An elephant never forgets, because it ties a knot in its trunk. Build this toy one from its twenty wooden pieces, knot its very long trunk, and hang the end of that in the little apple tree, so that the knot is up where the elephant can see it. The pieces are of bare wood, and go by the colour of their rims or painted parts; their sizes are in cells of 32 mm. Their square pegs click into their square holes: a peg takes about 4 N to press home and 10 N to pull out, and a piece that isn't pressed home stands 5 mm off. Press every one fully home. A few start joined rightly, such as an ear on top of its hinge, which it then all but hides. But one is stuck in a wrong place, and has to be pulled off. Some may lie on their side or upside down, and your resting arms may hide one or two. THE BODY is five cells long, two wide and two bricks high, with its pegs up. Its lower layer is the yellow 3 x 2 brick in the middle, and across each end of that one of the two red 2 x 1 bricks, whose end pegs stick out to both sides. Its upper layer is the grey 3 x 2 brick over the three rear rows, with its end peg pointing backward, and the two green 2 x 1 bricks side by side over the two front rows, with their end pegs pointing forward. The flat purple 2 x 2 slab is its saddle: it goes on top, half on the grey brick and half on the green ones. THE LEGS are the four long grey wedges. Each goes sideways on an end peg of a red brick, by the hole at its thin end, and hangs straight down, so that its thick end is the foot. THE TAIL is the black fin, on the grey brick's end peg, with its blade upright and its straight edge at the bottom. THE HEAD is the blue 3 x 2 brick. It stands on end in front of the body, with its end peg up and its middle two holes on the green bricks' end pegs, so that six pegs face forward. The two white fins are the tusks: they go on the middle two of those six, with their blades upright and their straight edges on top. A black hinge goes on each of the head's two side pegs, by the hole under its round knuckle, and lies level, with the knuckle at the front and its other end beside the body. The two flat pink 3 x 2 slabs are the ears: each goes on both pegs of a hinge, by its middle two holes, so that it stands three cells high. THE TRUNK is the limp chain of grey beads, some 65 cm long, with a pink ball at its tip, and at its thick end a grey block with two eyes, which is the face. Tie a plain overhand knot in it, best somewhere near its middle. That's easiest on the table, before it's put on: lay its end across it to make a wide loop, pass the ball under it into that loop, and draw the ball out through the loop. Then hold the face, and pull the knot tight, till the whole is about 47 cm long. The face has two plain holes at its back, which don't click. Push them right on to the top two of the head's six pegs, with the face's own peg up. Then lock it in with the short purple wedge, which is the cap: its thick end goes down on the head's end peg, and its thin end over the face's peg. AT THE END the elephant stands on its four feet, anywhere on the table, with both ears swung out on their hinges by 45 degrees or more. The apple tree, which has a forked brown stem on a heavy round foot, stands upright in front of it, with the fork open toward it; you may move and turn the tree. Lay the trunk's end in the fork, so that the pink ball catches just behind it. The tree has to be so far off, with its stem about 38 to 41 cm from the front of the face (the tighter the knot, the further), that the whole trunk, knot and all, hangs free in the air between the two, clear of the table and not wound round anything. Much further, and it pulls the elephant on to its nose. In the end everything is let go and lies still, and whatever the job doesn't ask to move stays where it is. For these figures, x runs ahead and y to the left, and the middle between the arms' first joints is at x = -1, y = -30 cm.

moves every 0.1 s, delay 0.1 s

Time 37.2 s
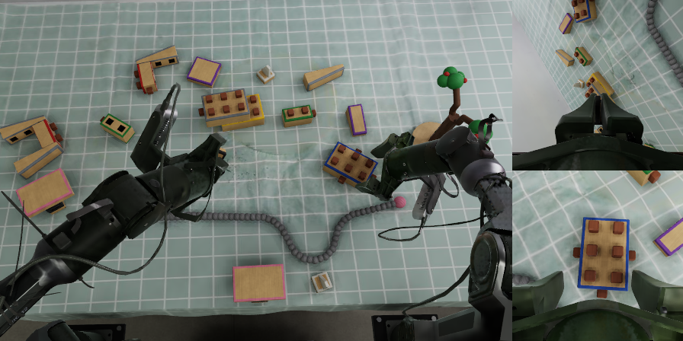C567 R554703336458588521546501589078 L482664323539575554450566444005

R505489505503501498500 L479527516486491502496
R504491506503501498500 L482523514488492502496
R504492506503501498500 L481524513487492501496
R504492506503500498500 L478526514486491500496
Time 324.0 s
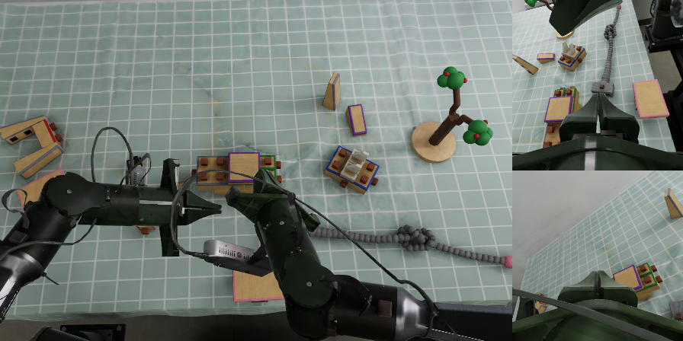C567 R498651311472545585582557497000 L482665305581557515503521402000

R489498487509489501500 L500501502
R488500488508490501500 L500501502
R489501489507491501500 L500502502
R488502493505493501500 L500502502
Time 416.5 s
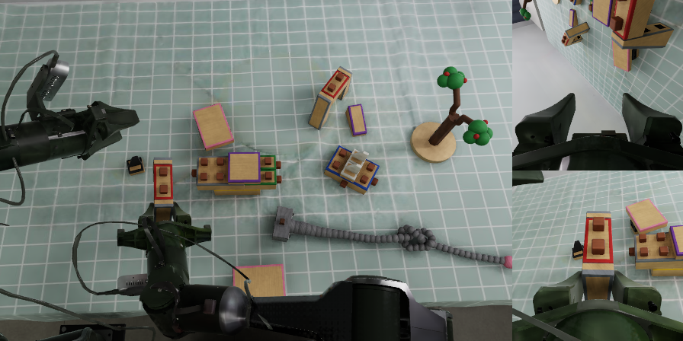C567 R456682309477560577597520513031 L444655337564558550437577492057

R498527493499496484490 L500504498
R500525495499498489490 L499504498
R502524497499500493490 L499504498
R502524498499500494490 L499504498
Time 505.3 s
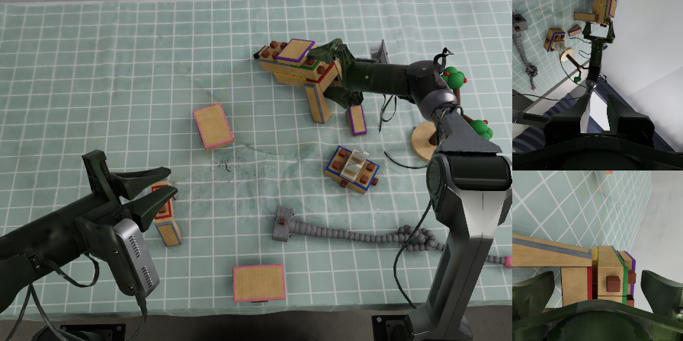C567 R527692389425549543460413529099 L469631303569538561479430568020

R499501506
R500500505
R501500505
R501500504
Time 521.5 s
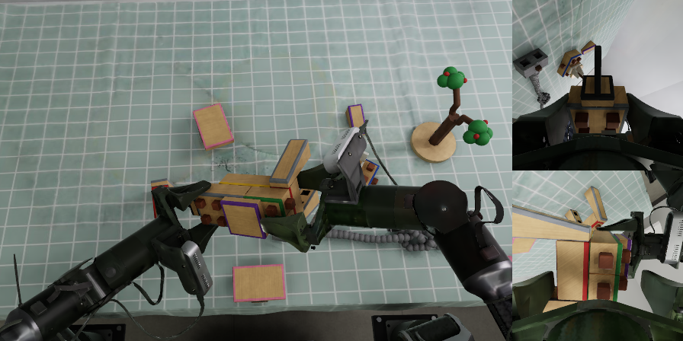C567 R505654304414547520457457420099 L479671309570531565477424561063

R505509495494502499500 L503490501502500498490
R513504494495504499500 L503490502503500498490
R521499492496506499500 L502490502503500498490
R529503495497507496500 L500491507502498500490
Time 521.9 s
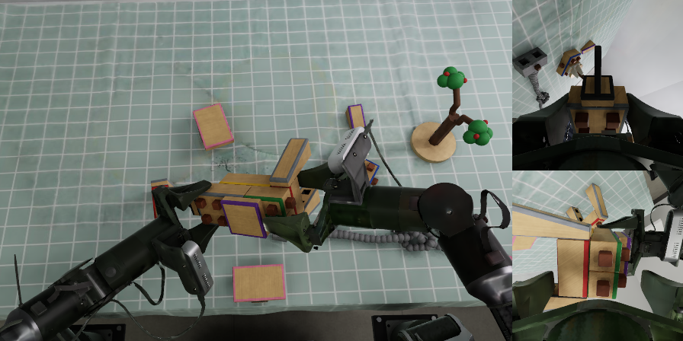C567 R507651304414546524456459421099 L479670310569531565476424561063

R533508498497508493500 L498491512501496501490
R531522508495506487500 L493489523499492503490
R528533514494502483500 L489485532497488503490
R522534513492501485500 L490483531497488501490
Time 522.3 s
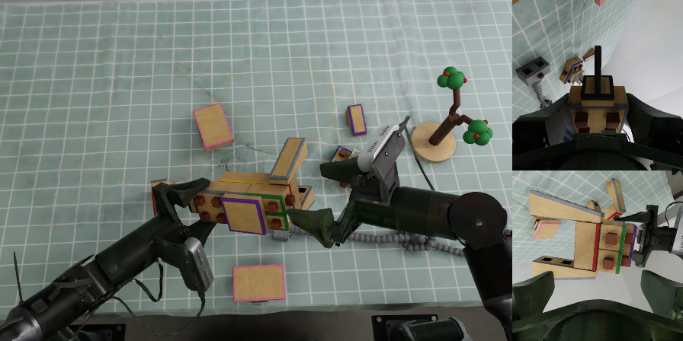C567 R516650307420549534447467422099 L478672312565536567480423561063

R523539515491500485500 L488484530496487501490
R524542517490500484500 L486486530495487502490
R524542517490499484500 L486486530495487502490
R526543516490499483500 L485486528493488502490
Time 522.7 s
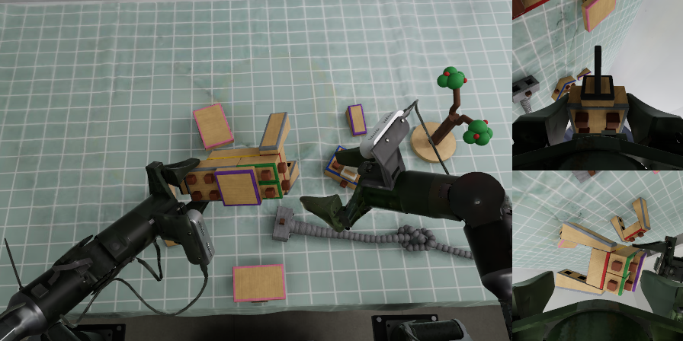C567 R522657315428560535442477421099 L473671320553545572478426563063

R529544515490499483500 L485486526492488502490
R529542514490499483500 L486485524492490502490
R531543513490499483500 L486485520490491501490
R533543513490499483500 L487485517489492501490
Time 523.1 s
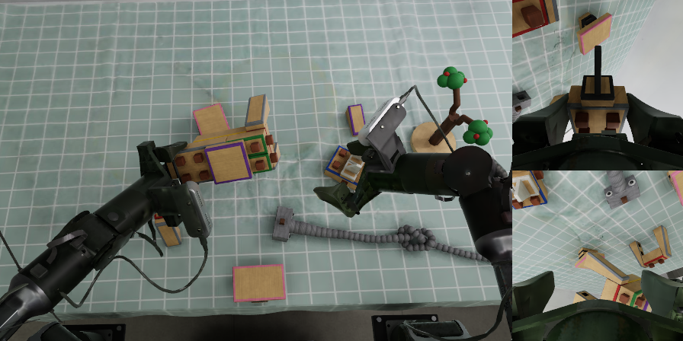C567 R530667323440573532442487419099 L467670328540558571475432569063

R533542512490499484500 L489485515489493501490
R535542511490498484500 L491484512489495500490
R536543510489498484500 L492483509488496499490
R536542509489498485500 L494483507488497499490
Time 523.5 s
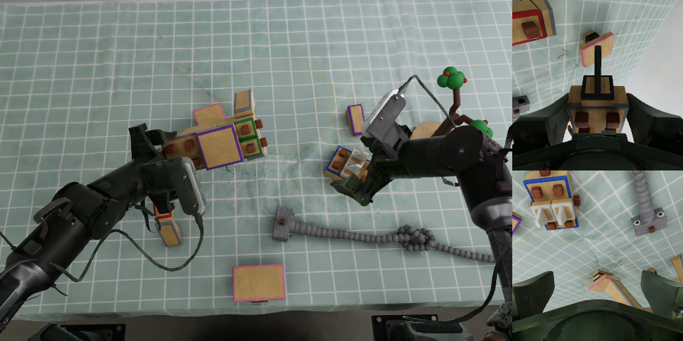C567 R538674329450582529444495417099 L463668330534568565473441576063

R537541507489498485500 L497481503487499498490
R538541506489497484500 L499479500486501497490
R535538503489498486500 L500479499487502497490
R530534499490498489500 L503478494486506495490
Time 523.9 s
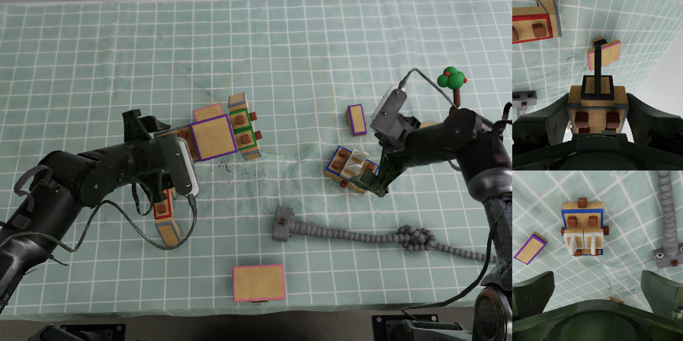C567 R548683335462589523449501414099 L461665331532579553473454585063

R526530497490499491500 L505477489485509494490
R518524494491501493500 L507491482483511494490
R512519492492502496500 L508505477482512495490
R508516490492503497500 L508520474482510496490
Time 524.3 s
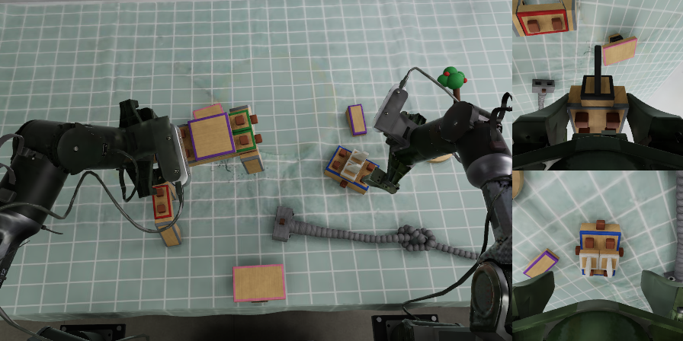C567 R554688337468593521453503412099 L461662327539585535479471593063

R507515490492503498500 L506526474483508497490
R506515490492504498500 L506526476485506497490
R506515490492504498500 L505517483490505497490
R506515490492504498500 L505513486492504496490
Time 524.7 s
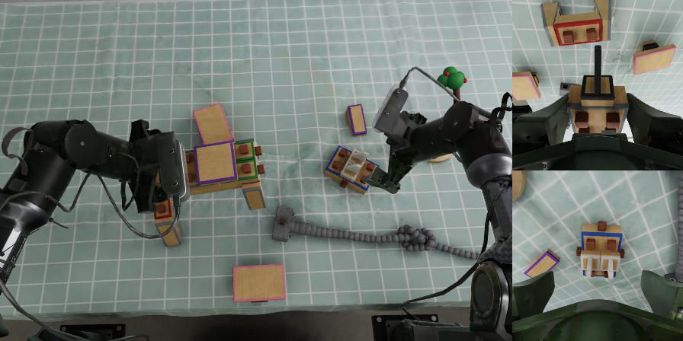C567 R554688337469593521453504412099 L462671320541590517486488598063

R506515489491504498500 L505511487493503496490
R506515489491504499500 L505512488493503496490
R504513490493503499500 L504511489493503496490
R503511490493503500500 L504505493495502496490
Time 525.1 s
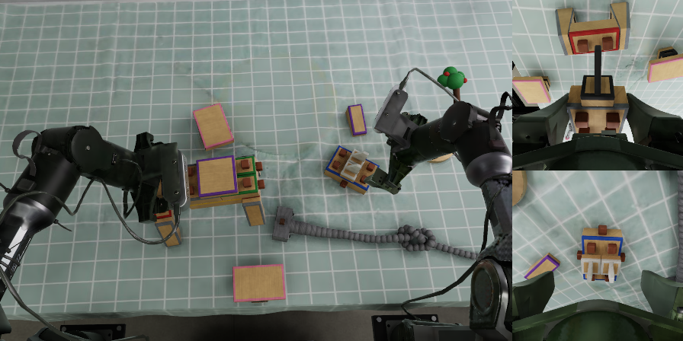C567 R555689337470593520453504412099 L462677316542590509488495599063

R503510490493503500500 L504503495496501496490
R503510490493503500500 L505503496497501496490
R502511490493503500500 L505505496497501497490
R502510491493503500500 L505505497498501497490
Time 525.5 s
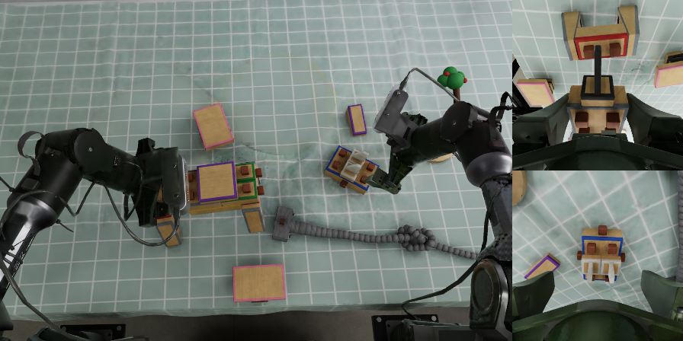C567 R555689337470593520453504412099 L462679315542590507489498599063

R502510491493503500500 L505505498498500496490
R502510490493503500500 L504504498498501496490
R502510491494503500500 L505501498498501496490
R502510491494503500500 L505498498499501496490
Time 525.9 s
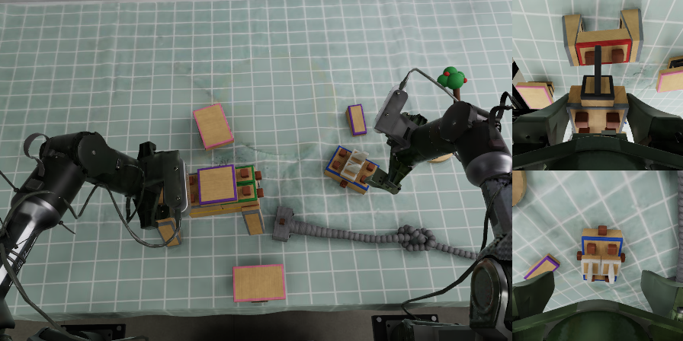C567 R555689337470593519453503412099 L462681315542591506488498599063

R502510491494503500500 L505497498499500496490
R502510490493503500500 L505496498499501496490
R502510490493503500500 L505496498499501496490
R502510490494503500500 L505495498499501496490
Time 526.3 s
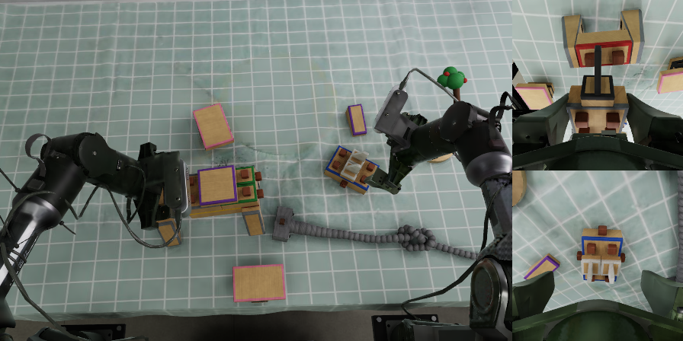C567 R555689337470593519453503412099 L462682315542591506488498599063

R502510491494503500500 L505495498499501497490
R502510490493503500500 L505495498499500497490
R502510490493503500500 L505495498499500496490
R502510490493503500500 L504495499499501496490
R502510490494503500500 L504495498499501497490
R502510491494503500500 L505495497498501497490
R502510490493503500500 L505495498498501496490
R502510490493503500500 L504495498499501497490
R502510490493503500500 L505495498499501497490
R502510490494503500500 L505495498498501496490
R502510491494503500500 L504495498498501497490
R502510490493503500500 L504495498499501497490
R502510490493504500500 L505495497499501496490
R502510490493503500500 L505495498499501497490
R502510491494503500500 L505495498499501497490
R502510490494503500500 L504495498498501497490
R502510490494503500500 L504495498499501497490
R502510490493503500500 L504495498499501496490
R502510490493503500500 L504495498499501496490
R502510490494503500500 L504495498499501497490
R502510491494503500500 L505495498498501497490
R502510490493503500500 L505495498498501496490
R502510490493503500500 L505495498499501497490
R502510490494503500500 L505495497499501497490
R502510490494503500500 L505495498499501496490
R502510490493503500500 L504495498499500496490
R502510490493503500500 L504495498499501497490
R502510490493503500500 L505495498499501497490
R502510491494503500500 L505495498499501496490
R502510491494503500500 L504495498499501496490
R502509491494503500500 L504495498499501497490
R502508491494502500500 L505495498498501497490
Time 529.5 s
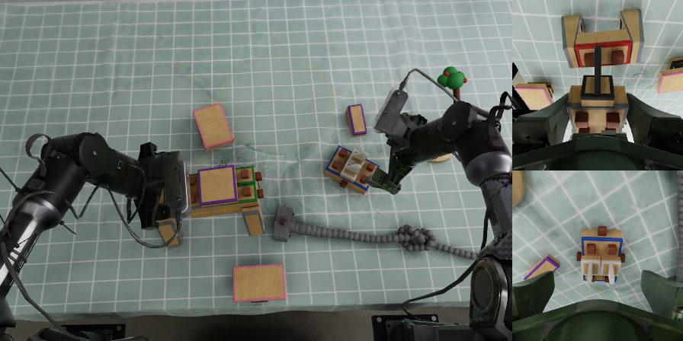C567 R555689337470593519452503412099 L462682315542591506489498599063

R502508491495502499500 L505495497498501496490
R502508492495502499500 L504495498499501496490
R502508492495502500500 L505495498499501497490
R502508492495502500500 L505495498498501497490
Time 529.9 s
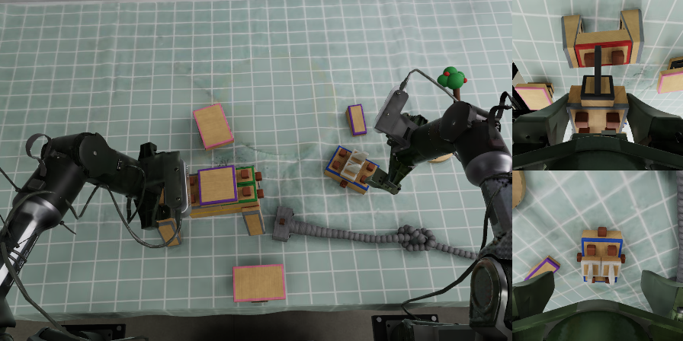C567 R555690337471594519452503412099 L462682315542591506489498599063

R501508492495502500500 L505495498498501496490
R501508492495502500500 L504495498499501496490
R502508492495502500500 L505495498499501497490
R501508492495502500500 L505495497499501497490
R501508492495502500500 L505494498499501496490
R501508492495502500500 L504495498499501496490
R501508492495502500500 L504495498499501497490
R502508492495502500500 L505495498499501497490
R501507493496501500500 L505495498499501496490
R501505494497500500500 L504495498499501496490
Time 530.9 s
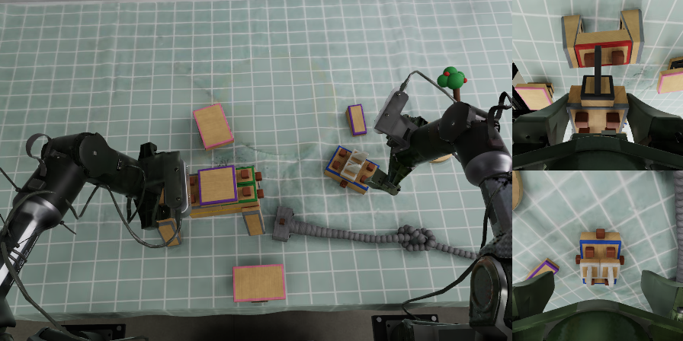C567 R556691336471594518451501413099 L462682315542591506489498599063

R501504495 L504495498499501497490
R501503495 L505495497499501497490
R501503496 L503495498498500497490
R501503496 L500496499
R501503496 L498497499498499498490
R501503496 L496499499498499499490
R501503496 L495500498497499500490
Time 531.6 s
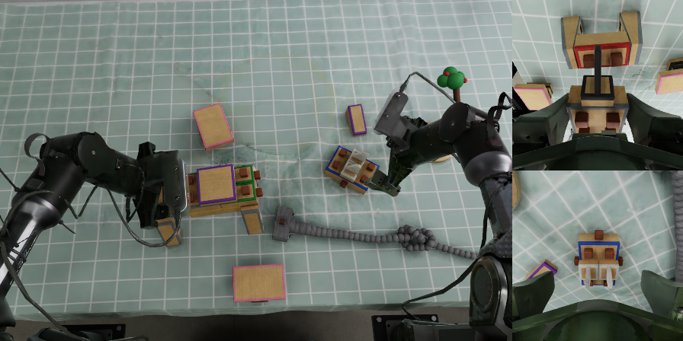C567 R556691336471594517451501413099 L461682315542591507487498599063

R501503496 L493501498497499501490
R501503496 L493501498497498501490
R501503497 L492501497496498501490
R501502498 L492502497496498500490
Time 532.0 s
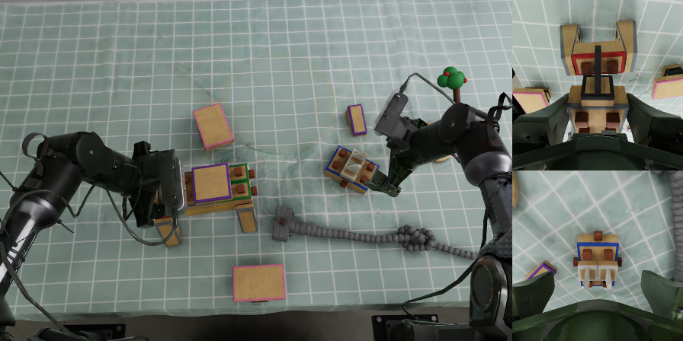C567 R556691335471594516451500413099 L458683316539592508485498599063

L493502497496498500490
L496501496496499500490
L496501495496499500490
L495502495496499500490
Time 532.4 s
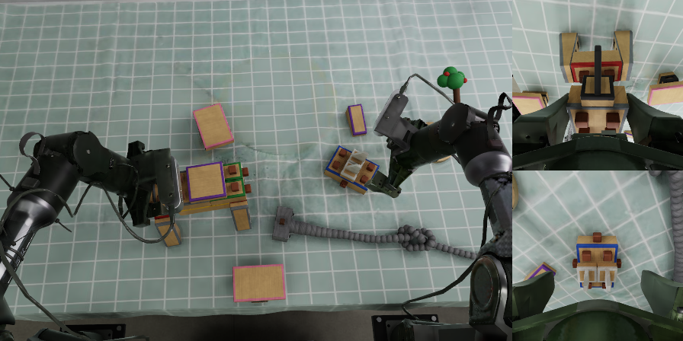C567 R556691335471594516451499413099 L456684317537593508483498599063

L493502496496499500490
L494502496496499500490
L497500495496500499490
L500500495496500499490
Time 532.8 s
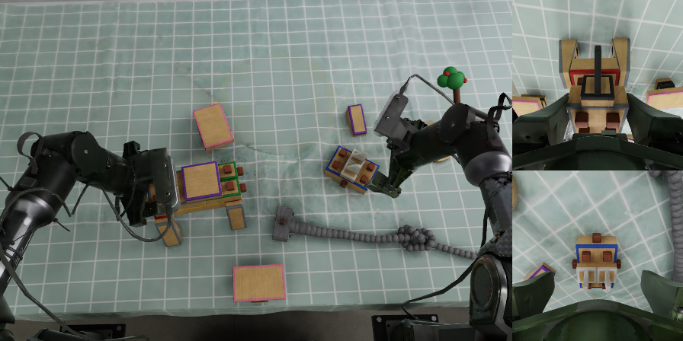C567 R556692335471594516451499413099 L454685317534594508482498598063

L501499495496500498490
L502499495496500498490
L502499495497501498490
L502498495497501498490
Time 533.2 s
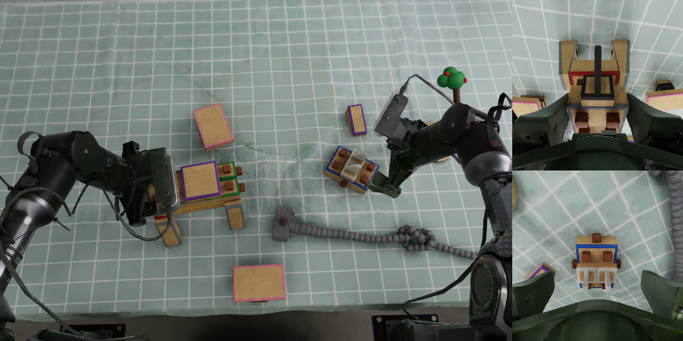C567 R556692335471594516451499413099 L454685317534594508481498598063

L502498495497501498490
L502498495497501498490
L502498495497501498490
L502498495497501498490
L502498495497501498490
L502498495497501498490
L502498495497501498490
L502498496497501498490
L502498497
L503498499
L503497501
